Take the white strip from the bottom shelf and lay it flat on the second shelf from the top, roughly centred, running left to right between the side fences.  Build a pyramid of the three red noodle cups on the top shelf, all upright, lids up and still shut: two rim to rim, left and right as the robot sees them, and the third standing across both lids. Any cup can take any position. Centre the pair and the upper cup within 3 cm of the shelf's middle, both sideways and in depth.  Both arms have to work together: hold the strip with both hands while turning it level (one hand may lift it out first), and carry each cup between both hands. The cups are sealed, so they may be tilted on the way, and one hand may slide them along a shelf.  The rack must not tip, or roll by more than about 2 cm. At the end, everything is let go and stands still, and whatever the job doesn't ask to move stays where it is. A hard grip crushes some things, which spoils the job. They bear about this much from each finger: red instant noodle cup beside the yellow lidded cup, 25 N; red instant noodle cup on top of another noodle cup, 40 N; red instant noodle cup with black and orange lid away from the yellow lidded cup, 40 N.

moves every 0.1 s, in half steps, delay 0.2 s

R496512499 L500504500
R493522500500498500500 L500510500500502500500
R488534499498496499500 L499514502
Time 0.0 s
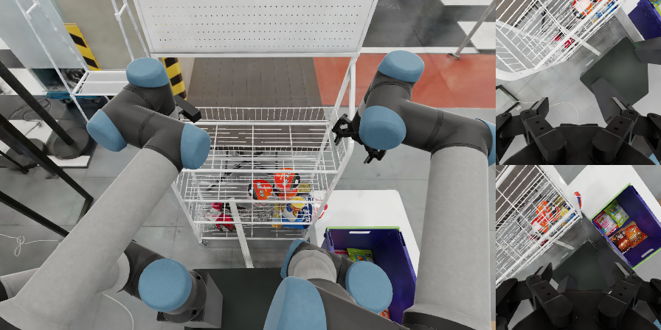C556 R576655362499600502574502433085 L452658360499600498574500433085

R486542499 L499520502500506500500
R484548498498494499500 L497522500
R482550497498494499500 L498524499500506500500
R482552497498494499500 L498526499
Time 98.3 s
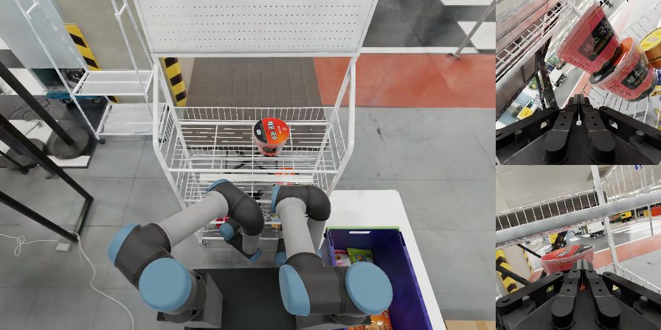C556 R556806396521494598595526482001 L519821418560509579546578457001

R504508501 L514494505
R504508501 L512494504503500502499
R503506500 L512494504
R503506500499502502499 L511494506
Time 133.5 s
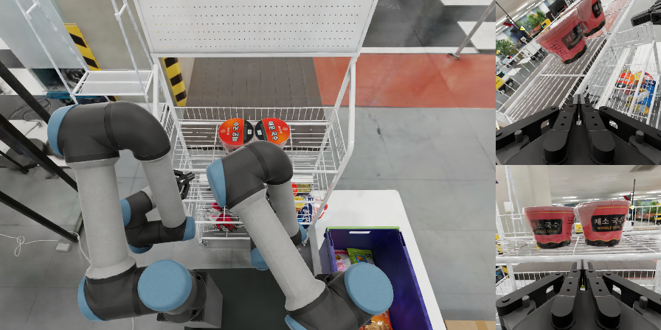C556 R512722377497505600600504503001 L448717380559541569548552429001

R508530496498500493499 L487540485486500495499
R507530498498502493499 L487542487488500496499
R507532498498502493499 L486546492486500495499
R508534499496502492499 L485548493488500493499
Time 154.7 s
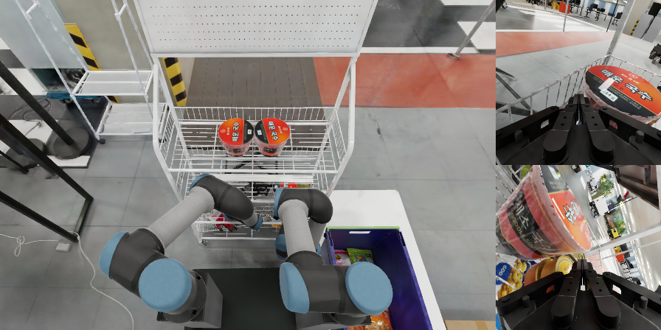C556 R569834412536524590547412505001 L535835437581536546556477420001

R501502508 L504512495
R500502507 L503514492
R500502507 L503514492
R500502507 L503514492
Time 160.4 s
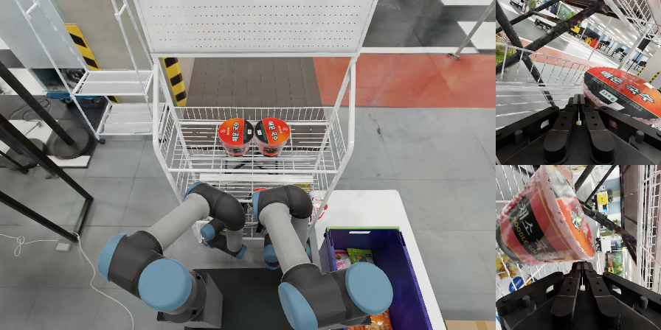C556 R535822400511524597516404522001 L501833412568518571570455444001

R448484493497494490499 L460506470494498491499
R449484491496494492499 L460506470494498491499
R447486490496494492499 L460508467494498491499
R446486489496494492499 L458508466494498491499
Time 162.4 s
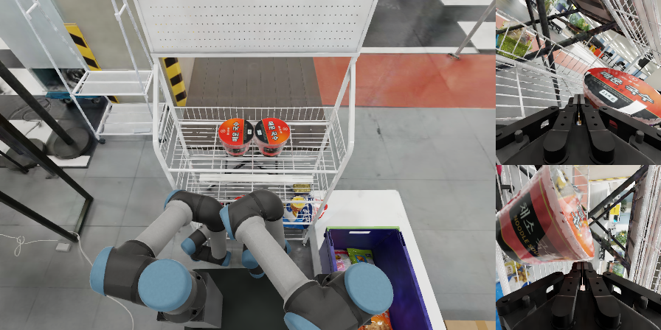C556 R508818390508532594499406533001 L476835397565515574565439455001

R449490484493496500499 L460504460492500497499
R449490481493496500499 L460504460492500497499
R449490481493496500499 L460502460491500496499
R452490484493496500499 L464502462492500497499
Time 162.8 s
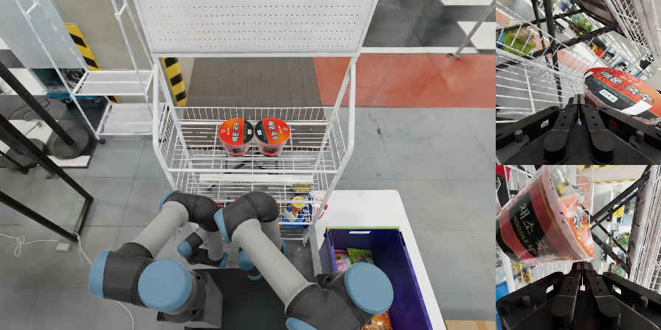C556 R503818388507535593497407536001 L471835394565517574565437457001

R452488484493496500499 L464500462491498498499
R454488485493496500499 L464498465491498498499
R454488485493496500499 L464498465491498498499
R452488484492498501499 L463496466490500500499
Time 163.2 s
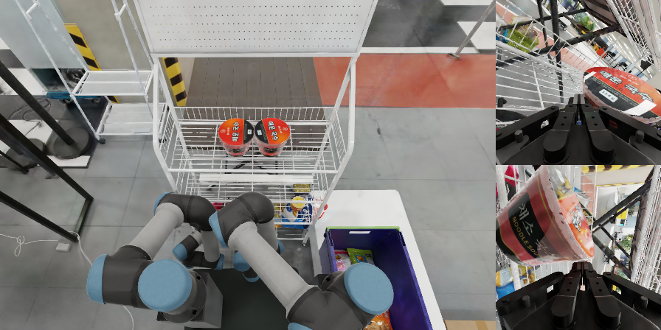C556 R499817385506538592496408538001 L467835390565518574565435460001

R452488484492498501499 L461496465490500500499
R453488482492498501499 L461496465490500500499
R453488482492498501499 L461494465490500500499
R455488483492498501499 L464494468491500498499
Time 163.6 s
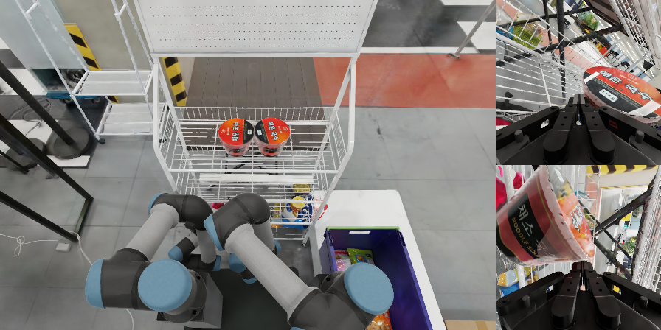C556 R494817383506541591495409542001 L462835386564521574565433463001

R455486483492498501499 L464494468491498498499
R455486483492498501499 L464492468490498500499
R456484482490498503499 L465492466490498500499
R456484482490496503499 L465490466488498499499
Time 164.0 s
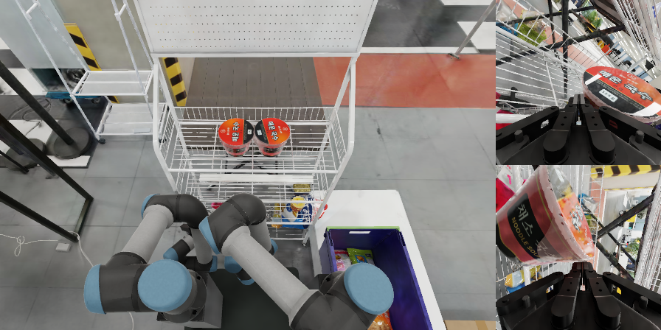C556 R489816380506545589495411545001 L457834383564524573565432466001

R456482482489496502499 L464490465488500499499
R456482482489496502499 L464488465488500499499
R455482480489498502499 L464488465488500499499
R458484483490498503499 L467490467490500500499
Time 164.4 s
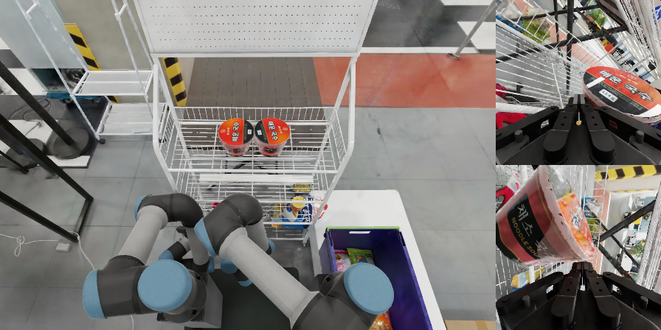C556 R485815378505549587494413549001 L453833379563527573565430470001

R439462468483498502499 L446468449482498501499
R418442455478498503499 L428444430476498502499
R413408449471498505499 L421406419469498504499
R414380444467498507499 L420374414466500505499
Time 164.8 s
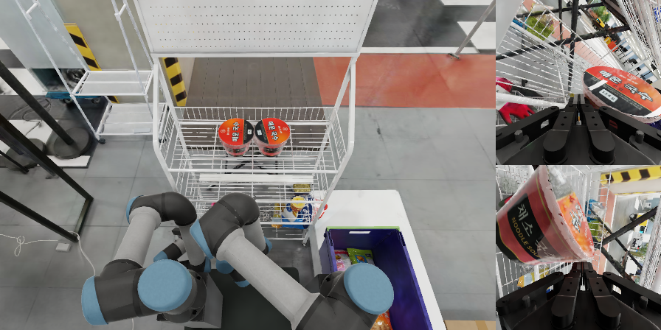C556 R479812375504554584494416554001 L447831375563532571565429474001

R436396456474500508499 L441392432473500502499
R452378461476502509499 L455372440476502505499
R464366465477502510499 L466356449478504506499
R475344471482504511499 L477334457481506508499
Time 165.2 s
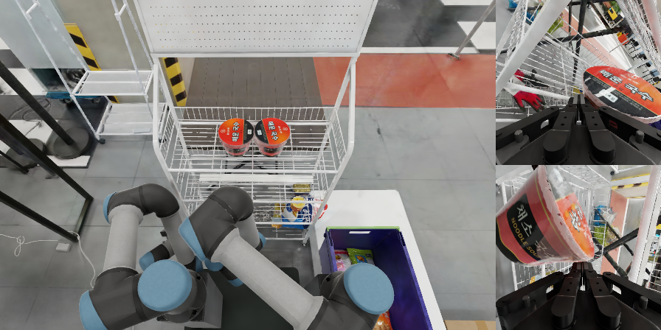C556 R471802369503563578495423563001 L439820367561541568567428483001

R481372478486504509499 L484364468485506506499
R487362480487506510499 L489354472487506507499
R492352481493506510499 L496344479491506508499
R496334482494508511499 L498328483494508508499
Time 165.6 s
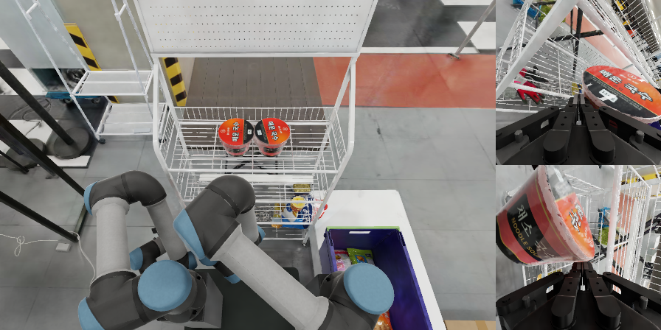C556 R468785366502570572499428570001 L435801362561548563569429487001

R498364486498506509499 L500360487495506506499
R503354487501508508499 L506352492501508506499
R508348486506508509499 L509344494504510505499
R515332487507510510499 L518328499508512506499
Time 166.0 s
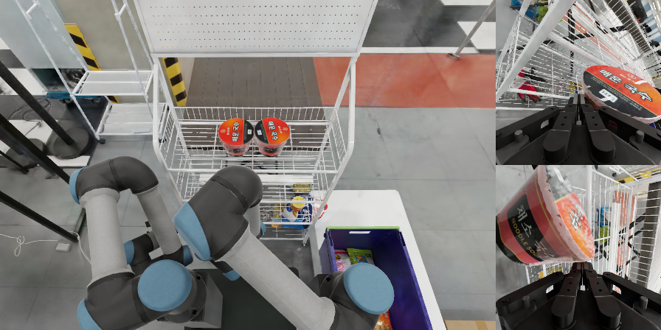C556 R468768364502571570504430571001 L434783361561552560571431487001

R513362490508508509499 L517360498506510505499
R518354489510510510499 L523352500508510506499
R526348489513510510499 L529346502511510506499
R533334490516510509499 L535330507514512508499
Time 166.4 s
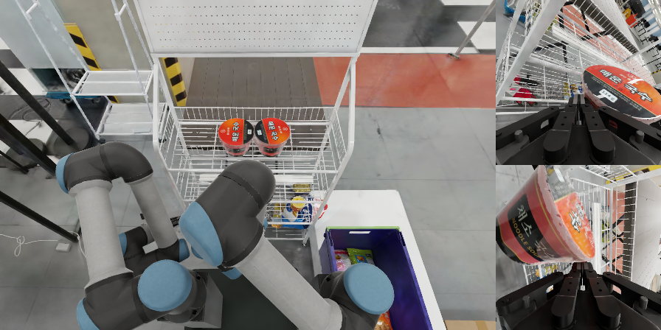C556 R470752363502570572508428569001 L435767361562552559572433483001

R526366492514508508499 L532362504512510507499
R532360494516508509499 L537354508515510507499
R538354496517508511499 L543348510517510508499
R546340502520510510499 L551334519520510507499
